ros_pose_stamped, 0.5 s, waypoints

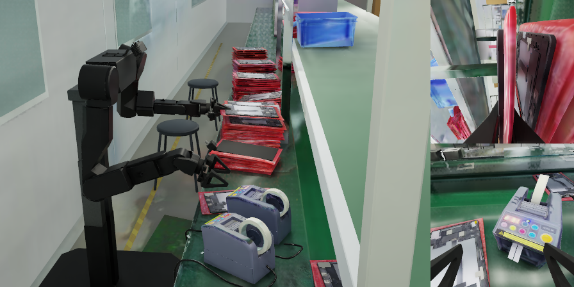R 436 -223 166, 93 0 -38, -1 -100 -4, 99. L 396 501 199, 99 15 -6, -6 2 -100, 8. Camera 544 -1771 857, -9 94 -34, 100 9 0
right_pose: {position: {x: 0.4365, y: -0.2233, z: 0.1663}, orientation: {x: -0.829, y: 0.016, z: -0.559, w: 0.014}}
right_gripper: {position: 0.0989}
left_pose: {position: {x: 0.3964, y: 0.5014, z: 0.1990}, orientation: {x: -0.544, y: 0.484, z: -0.440, w: 0.525}}
left_gripper: {position: 0.0082}

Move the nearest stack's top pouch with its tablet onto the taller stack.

left_pose: {position: {x: 0.4064, y: 0.5031, z: 0.1683}, orientation: {x: -0.558, y: 0.493, z: -0.430, w: 0.511}}
left_gripper: {position: 0.0000}
